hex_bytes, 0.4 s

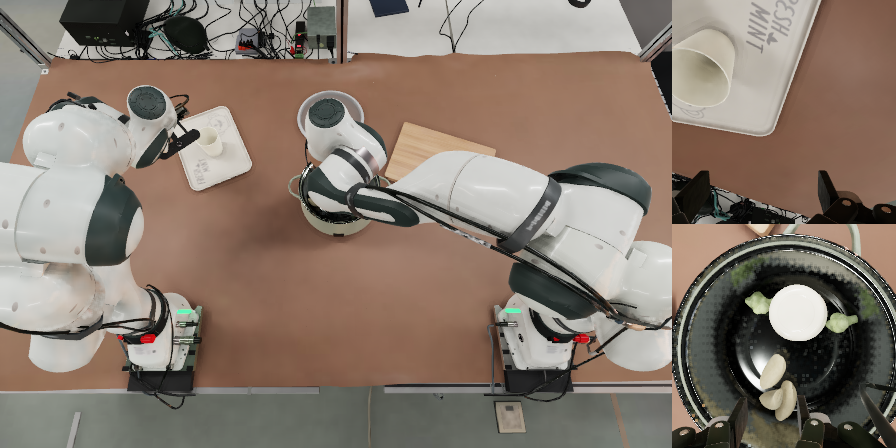R -30 866 452, -1 99 11, 31 11 -94, 45. L -521 849 631, -37 82 43, -76 0 -65, 89. Camera 1037, -1 94 35, 100 1 0

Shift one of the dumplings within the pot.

83D7D0A2B6E47C7B017FD800800800800800800016
